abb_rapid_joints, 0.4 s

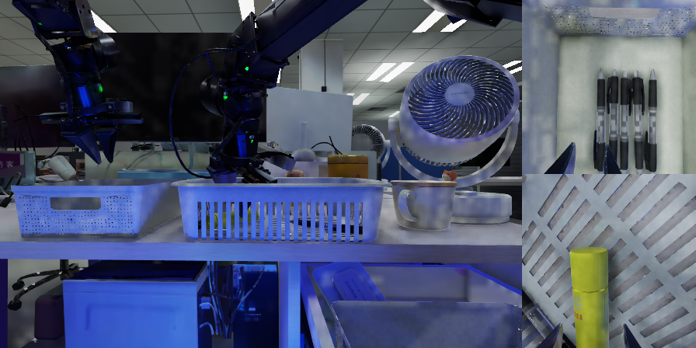R joints 37 145 135 -58 9 87, 468 38 38, 37 9 -93, -70 -63 -34, 37. L joints -3 117 105 -48 -2 -1, 504 283 123, 46 0 -89, -1 -100 0, 19. Camera -31 -9 103, 100 1 -2, 1 -100 0
T_ROB_R: MoveAbsJ [37.3,144.8,134.6,-57.8,9.4,87.4], vmax, fine, tool0;
T_ROB_R: g_MoveTo 36.8;
T_ROB_L: MoveAbsJ [-2.6,117.0,104.5,-47.9,-1.8,-1.4], vmax, fine, tool0;
T_ROB_L: g_MoveTo 18.7;

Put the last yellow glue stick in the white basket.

T_ROB_R: MoveAbsJ [36.9,146.5,134.4,-55.3,8.6,86.6], vmax, fine, tool0;
T_ROB_R: g_MoveTo 38.2;
T_ROB_L: g_MoveTo 19.6;
